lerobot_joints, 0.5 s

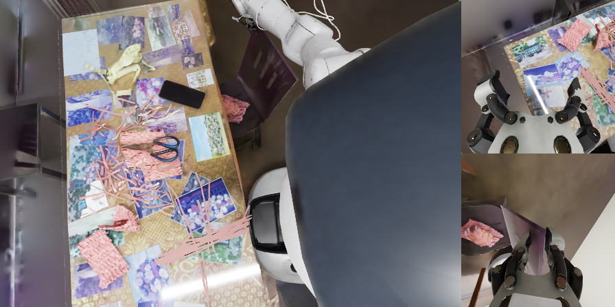R joints -93 -35 128 -41 -62 10 68, 57 -832 10, -27 -36 -90, -82 -40 40, 27. L joints 82 -84 -116 -117 61 -35 -70, 459 343 197, 78 -22 -59, -29 -96 -2, 121. Camera 226 1 891, -2 -28 -96, -100 6 0
{"right_j1.pos": -92.7, "right_j2.pos": -34.9, "right_j3.pos": 127.9, "right_j4.pos": -41.2, "right_j5.pos": -61.7, "right_j6.pos": 10.1, "right_j7.pos": 67.8, "right_grip.pos": 23, "left_j1.pos": 82.3, "left_j2.pos": -84.0, "left_j3.pos": -116.4, "left_j4.pos": -116.7, "left_j5.pos": 61.2, "left_j6.pos": -34.8, "left_j7.pos": -70.3, "left_grip.pos": 100}

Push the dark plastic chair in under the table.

{"right_j1.pos": -93.7, "right_j2.pos": -37.5, "right_j3.pos": 125.9, "right_j4.pos": -48.6, "right_j5.pos": -63.8, "right_j6.pos": 16.2, "right_j7.pos": 71.5, "right_grip.pos": 50, "left_j1.pos": 82.3, "left_j2.pos": -84.0, "left_j3.pos": -116.4, "left_j4.pos": -116.7, "left_j5.pos": 61.2, "left_j6.pos": -34.8, "left_j7.pos": -70.3, "left_grip.pos": 100}
